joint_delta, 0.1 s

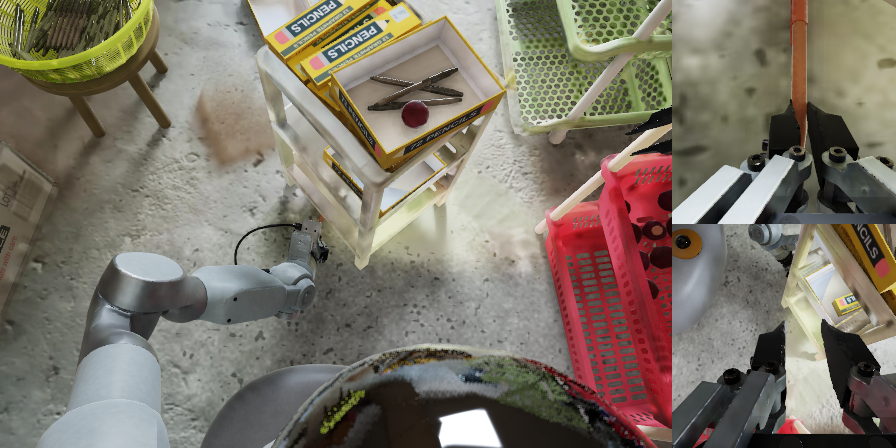R joints -80 -47 34 82 83 26 -82, 433 -280 699, -5 63 -78, 97 23 12, 22. L joints 18 -69 80 -55 -98 -15 -29, 496 128 10, 62 -8 -78, -13 -99 0, 8. Camera 115 38 1232, 32 3 -95, 11 -99 0

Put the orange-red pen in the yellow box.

R500500500500500500500501 L499518504473505491491492
